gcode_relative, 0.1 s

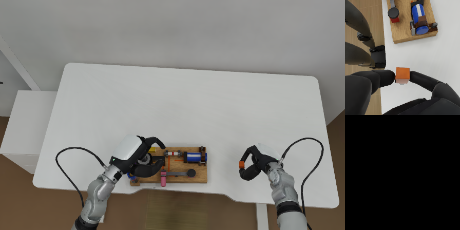R 325 -279 156, -1 49 -87, 98 -18 -11, 19, tips -11 94 189, -11 129 192, -17 98 120, -37 101 116, -58 103 121. L 332 5 256, 21 -81 -54, 85 -12 51, 35, tips -6 79 199, -5 128 203, 5 92 124, 26 97 121, 46 101 126. Camera -3 -30 1193, 45 0 -89, 0 -100 0

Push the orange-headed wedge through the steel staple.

T1 G91 G1 X-0.2 Y7.5 Z3.8 A3.5 B0.9 C-1.1 S0.0
T2 G91 G1 X0.9 Y-5.8 Z-1.7 A-0.6 B0.1 C-0.1 S32.5
